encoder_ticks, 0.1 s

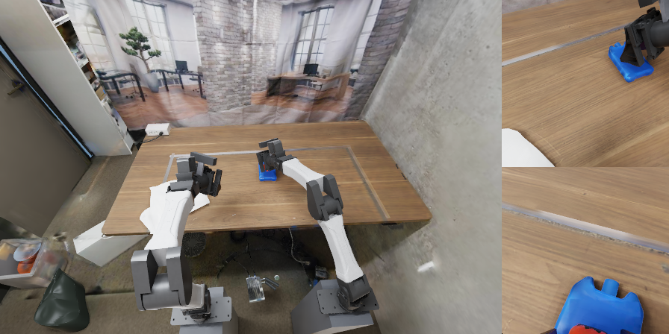R joints 19 144 121 -16 0 0, 608 -37 42, 73 26 -63, 33 -95 -1, 63. L joints 2 84 67 -25 22 17, 394 212 183, 71 -35 -61, -43 -90 1, 60. Camera -113 77 861, 66 -3 -75, -6 -100 -2
2268,3690,3422,1871,2045,2053,63,2073,3002,2813,1763,2299,2246,60

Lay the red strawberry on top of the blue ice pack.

2270,3679,3424,1851,2048,2052,62,2073,3002,2813,1763,2299,2246,61
